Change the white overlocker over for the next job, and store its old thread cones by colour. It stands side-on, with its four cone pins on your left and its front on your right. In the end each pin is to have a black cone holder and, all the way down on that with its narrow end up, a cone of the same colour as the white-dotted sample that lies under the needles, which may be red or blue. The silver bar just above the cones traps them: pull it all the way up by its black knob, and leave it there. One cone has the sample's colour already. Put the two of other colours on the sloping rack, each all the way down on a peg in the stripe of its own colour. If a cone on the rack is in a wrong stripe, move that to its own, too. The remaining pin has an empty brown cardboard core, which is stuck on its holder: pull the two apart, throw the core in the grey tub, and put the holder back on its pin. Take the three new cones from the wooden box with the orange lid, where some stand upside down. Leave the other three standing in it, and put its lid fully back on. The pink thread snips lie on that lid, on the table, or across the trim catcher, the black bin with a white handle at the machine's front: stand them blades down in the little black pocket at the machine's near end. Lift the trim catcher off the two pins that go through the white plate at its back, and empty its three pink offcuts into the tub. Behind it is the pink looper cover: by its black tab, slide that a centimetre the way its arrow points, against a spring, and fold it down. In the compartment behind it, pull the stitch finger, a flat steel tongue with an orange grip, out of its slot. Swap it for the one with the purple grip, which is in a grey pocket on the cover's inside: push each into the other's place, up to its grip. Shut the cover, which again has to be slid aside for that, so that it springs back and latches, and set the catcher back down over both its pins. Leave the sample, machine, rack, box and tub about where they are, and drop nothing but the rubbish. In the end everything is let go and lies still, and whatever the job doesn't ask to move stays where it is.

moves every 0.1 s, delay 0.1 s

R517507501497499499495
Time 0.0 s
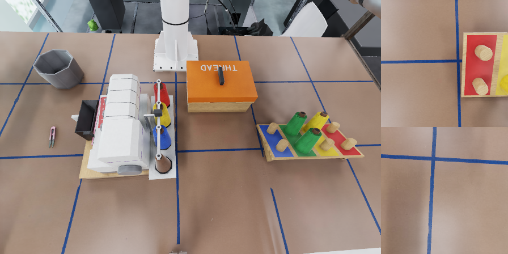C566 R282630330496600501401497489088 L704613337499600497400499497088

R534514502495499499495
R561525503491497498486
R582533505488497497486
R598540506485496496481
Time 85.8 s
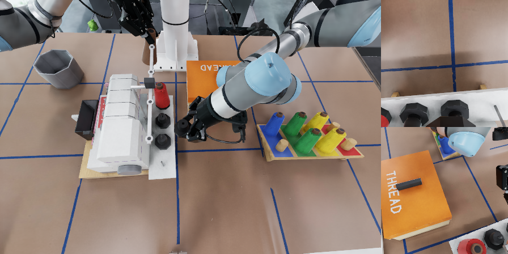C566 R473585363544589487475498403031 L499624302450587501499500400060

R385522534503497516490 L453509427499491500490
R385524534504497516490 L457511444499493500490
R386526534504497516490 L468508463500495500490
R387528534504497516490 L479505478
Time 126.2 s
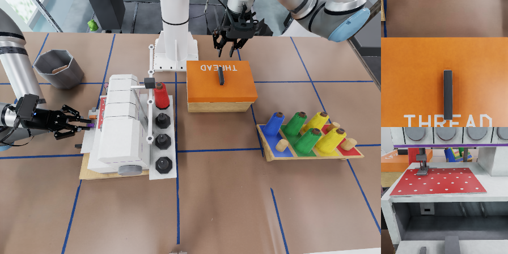C566 R409646317589545508509500400022 L542619387500600500400500496045

R501501501500500500484
R501501501500500500487
R501501501500500500487
R501501501500500500487
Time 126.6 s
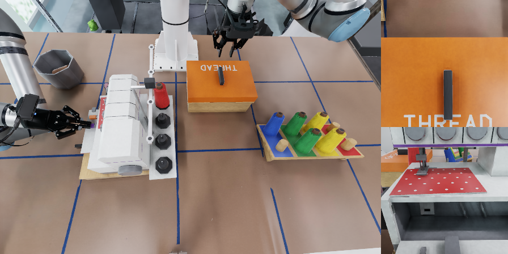C566 R409646317589545508509499400014 L542619387500600500400500496045

R501501501
R501501501
R501501501
R501501501
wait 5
R495501501
R489501500
R482501500
R477501499
R474497498
R476492498
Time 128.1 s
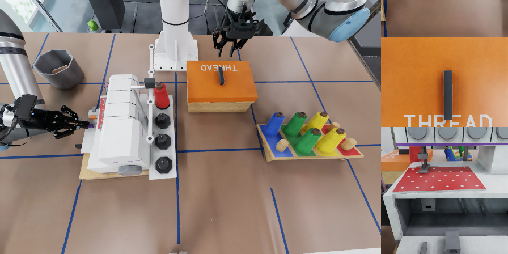C566 R406646317589545508509499400013 L542619387500600500400500496045

R485485501
R493479504
R506481511500500502490
R516485517
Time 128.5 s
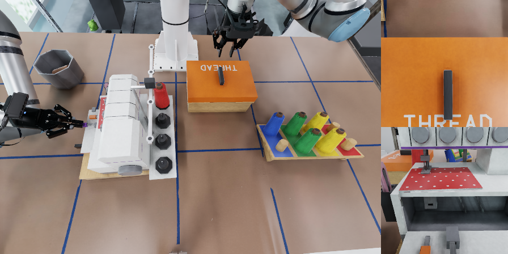C566 R403643317589545508509500400013 L542619387500600500400500496045

R524490522499500504490
R529494526499500504490
R532496527499500504490
R533497526499500503490
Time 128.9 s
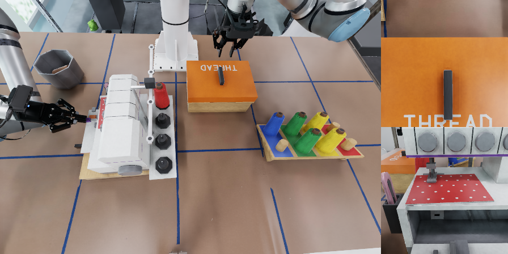C566 R408641321588548508509499400013 L542619387500600500400500496045

R531499520
R529501515
R521502509
R514501506
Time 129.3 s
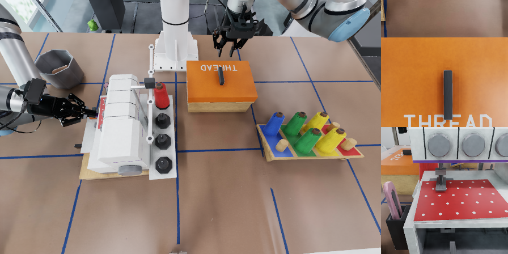C566 R415640326587550507509499400013 L542619387500600500400500496045

R508501503
R504500502
hold
hold
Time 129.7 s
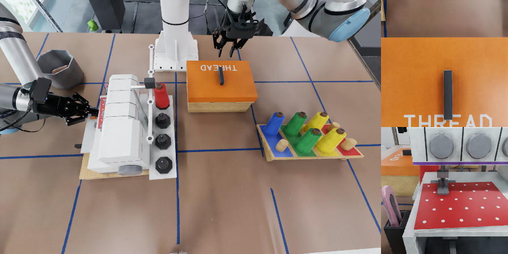C566 R418641327586550507509499400013 L542619387500600500400500496045

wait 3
R503500501
R506501502
R508501502
R509501502
R508500502
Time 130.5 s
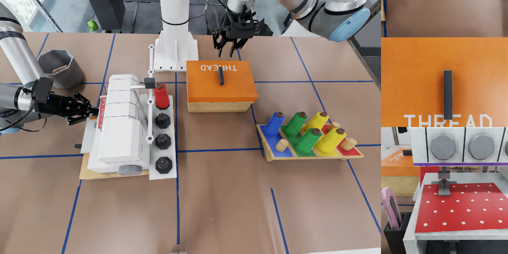C566 R419641328586550507509499400013 L542619387500600500400500496045

R508500501
R506500501
R504500500
R503500500
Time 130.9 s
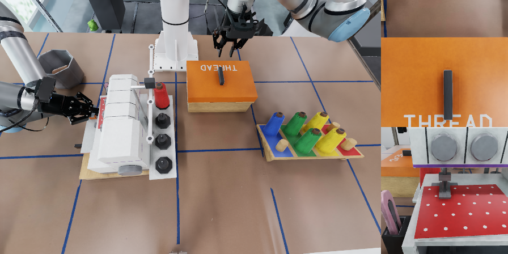C566 R421641328586550507509499400013 L542619387500600500400500496045

hold
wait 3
R506499500
R510499500
R514499501
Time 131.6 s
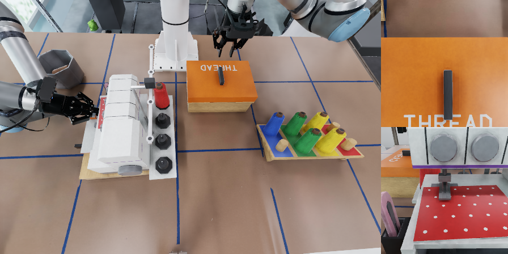C566 R422641328586550507509499400013 L542619387500600500400500496045

R516500501
R515500501
R513500501
R509500501
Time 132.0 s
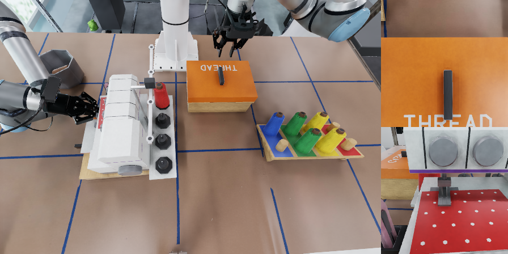C566 R425641328586550507509499400013 L542619387500600500400500496045

R505500500
R503500500
hold
hold
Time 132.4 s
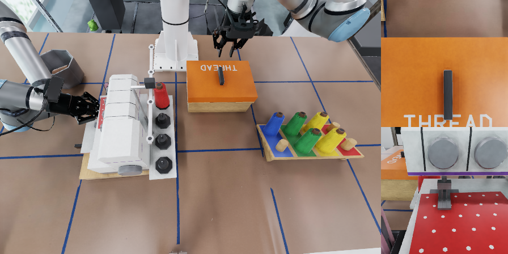C566 R427641329586550507509499400013 L542619387500600500400500496045

R501500500500500501515
R501500500500500500515
R501500500500500500515
R500500500500500500515
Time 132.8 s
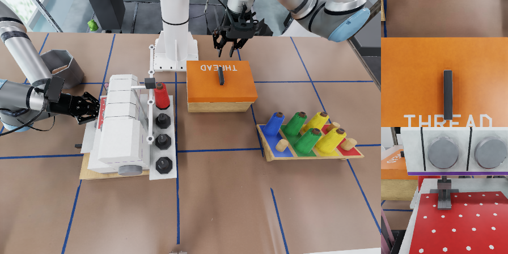C566 R427641329586550507509499400016 L542619387500600500400500496045

R486494499500500501510
R472489498
R455490497500500504500
R443492496500500507500
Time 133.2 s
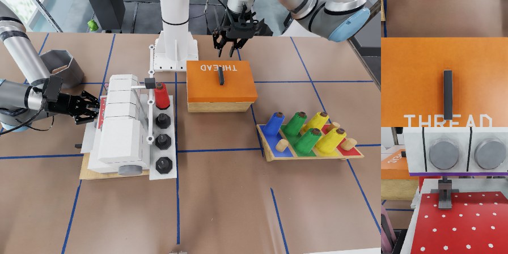C566 R425640328586550507509499400028 L542619387500600500400500496045

R436498496500500509500
R433503495500500511500
R438505496500500511500
R445505496500500510500
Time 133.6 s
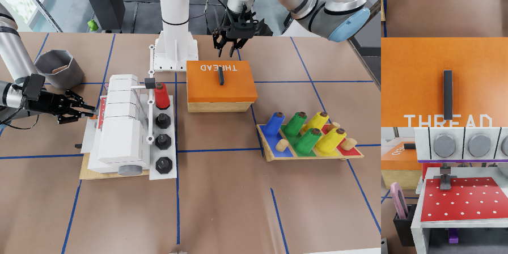C566 R411639328583556508509499400028 L542619387500600500400500496045

R461504498500500507500
R474502499500500505500
R485501499
R491500499
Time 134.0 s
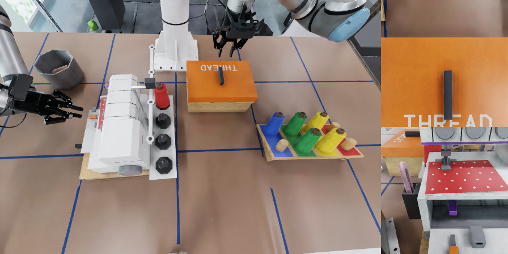C566 R401640327579561508510500400028 L542619387500600500400500496045

R495500499
R497500499
R498500500
hold
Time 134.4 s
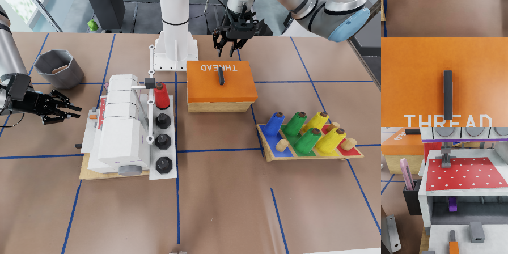C566 R400640327578562508510500400028 L542619387500600500400500496045

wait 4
R509506500
R518513500499501501500
R523516500
R524518501
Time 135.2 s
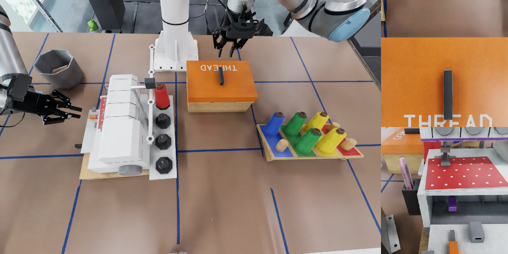C566 R401641327578563507509500400028 L542619387500600500400500496045

R523516501
R520515502
R515511502
R510508501
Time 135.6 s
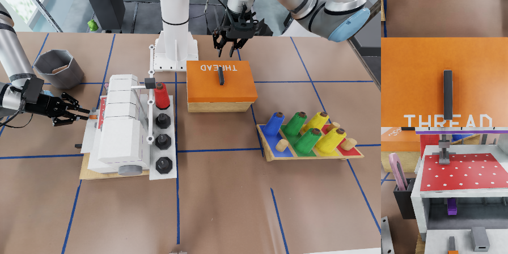C566 R406645327577563506509499400028 L542619387500600500400500496045

R506506501500500500472
R503504500500500500472
R502503500500500500472
R501502500
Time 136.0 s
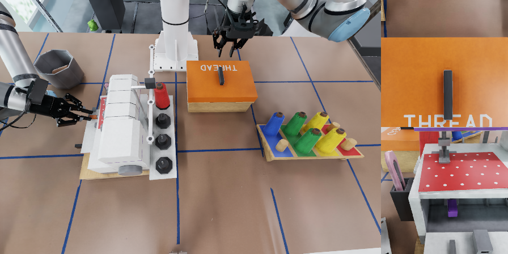C566 R408646327577563506508499400022 L542619387500600500400500496045

R501501501500500500484
R501501501500500500487
R500501501501500500487
R500501501501500500487
R496495499501500499490
R492489497501500498490
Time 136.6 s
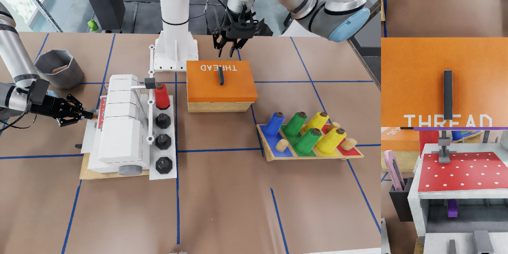C566 R408646327578563506509499400013 L542619387500600500400500496045

R484490490501500493490
R477491482500501488490
R473495476501501484490
R471499473501501482490
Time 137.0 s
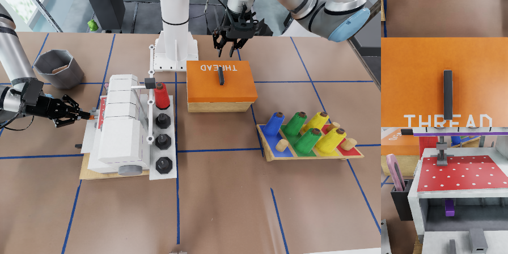C566 R405645325581559507508499400013 L542619387500600500400500496045

R479501472501501486490
R487502473500500490490
R493502480500500494490
R496501486500500497490
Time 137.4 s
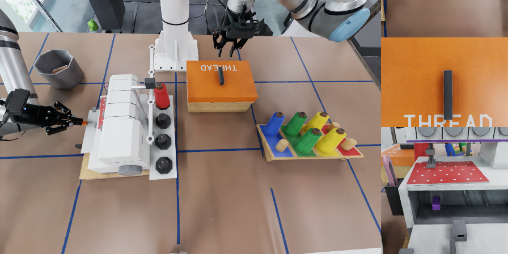C566 R400645319587548507508499400013 L542619387500600500400500496045

R498500491
R498499495
R498498497
R499498498
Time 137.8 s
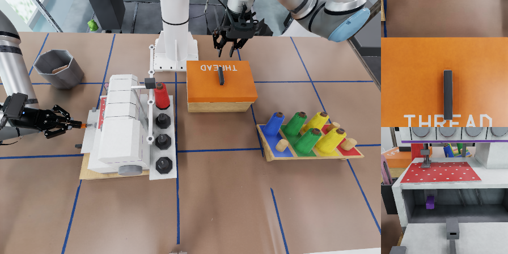C566 R400646317588547507508499400013 L542619387500600500400500496045

R499498498
hold
hold
hold
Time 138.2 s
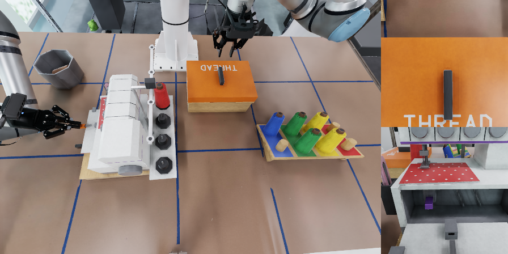C566 R400645316588547506508499400013 L542619387500600500400500496045

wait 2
R504501501500500499490
R507502502
R509502502500500498490
R510503503
R510502502
R509502502
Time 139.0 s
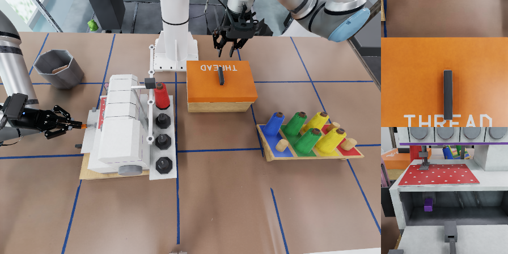C566 R401645316589546506508499400013 L542619387500600500400500496045

R507502502
R506501502
R504501501
R503501501
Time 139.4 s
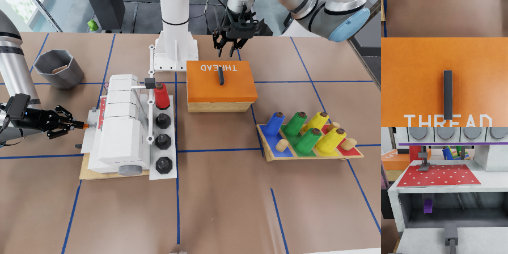C566 R403646316589545506507499400013 L542619387500600500400500496045

R502501501
R502501501
R502501501
R502501501
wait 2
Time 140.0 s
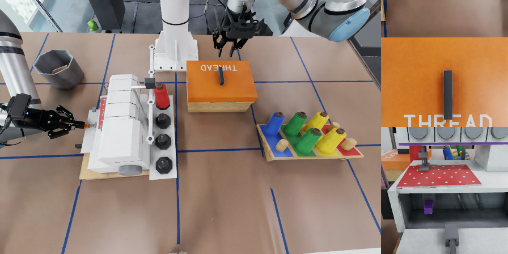C566 R403646316589545506508499400013 L542619387500600500400500496045

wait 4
R504499500
R509499501
R513499501
R516499501
R514500502
R513500501
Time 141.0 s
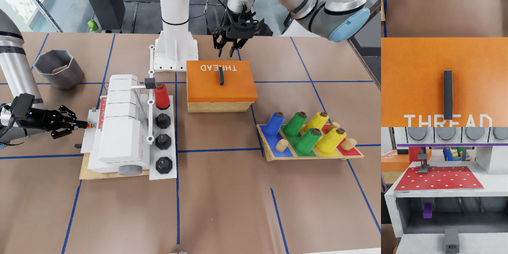C566 R406646317589545506508499400013 L542619387500600500400500496045

R510500501
R507500501
R504500501
R503500501
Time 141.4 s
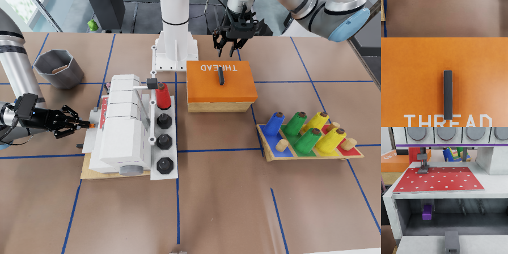C566 R408646317589545506508499400013 L542619387500600500400500496045

hold
hold
R501500500500500500514
R501500500500500500511
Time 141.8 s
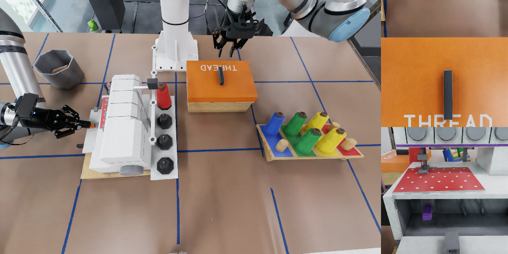C566 R409646317589545506508499400013 L542619387500600500400500496045

R501500500500500500511
R501500500500500500511
R502501501501499500507
R503502501
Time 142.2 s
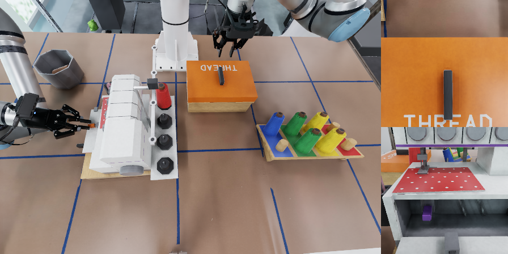C566 R409646317589545506508499400024 L542619387500600500400500496045

R503502501
R502503502
R501502501
hold
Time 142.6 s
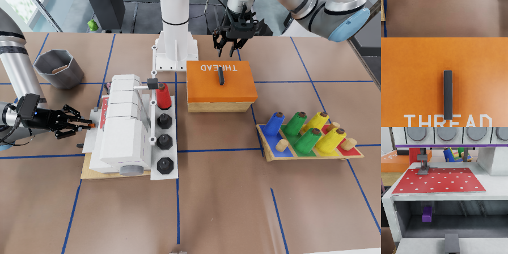C566 R410646317589545507508499400024 L542619387500600500400500496045

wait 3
R497502501
R494502501
R495502501
R496501500
R497500500500500500476
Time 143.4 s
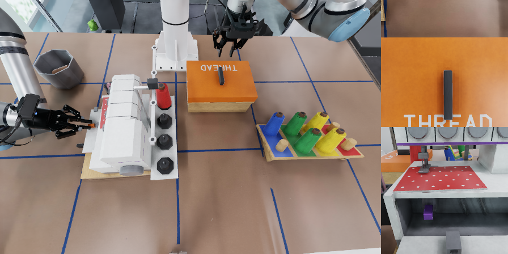C566 R409647317589545508509500400024 L542619387500600500400500496045

R498500499500500500476
R498499499500501500476
R499499499
R499499499499501500486
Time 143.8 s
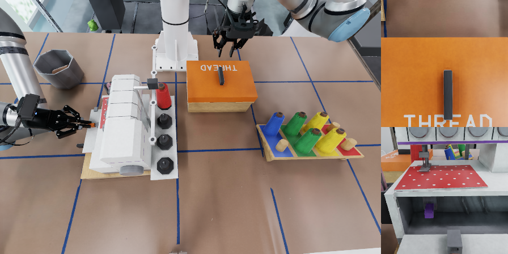C566 R409647318589545508509500400014 L542619387500600500400500496045

R499499499499501500486
R499499499499500500486
hold
hold
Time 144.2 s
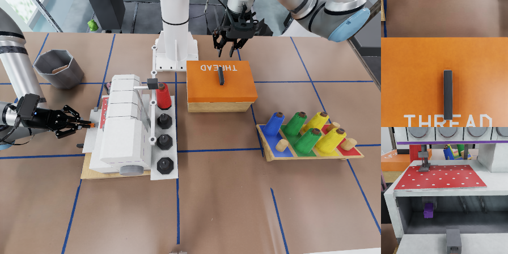C566 R408647317589545507508500400014 L542619387500600500400500496045

hold
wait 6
R501499500500500504490
R501498500499500508490
R502497500499500509490
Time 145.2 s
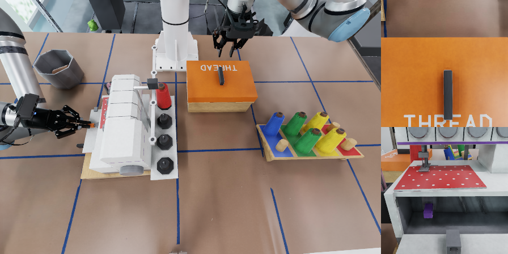C566 R409646317588546507508499400014 L542619387500600500400500496045

R503497501499500509490
R504498501499500506490
R505499501499500504490
R505499501
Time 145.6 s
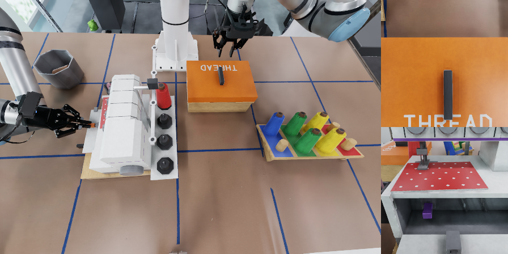C566 R409646317585552507508499400014 L542619387500600500400500496045

R506500501
R505500502
R504501502
R503501502
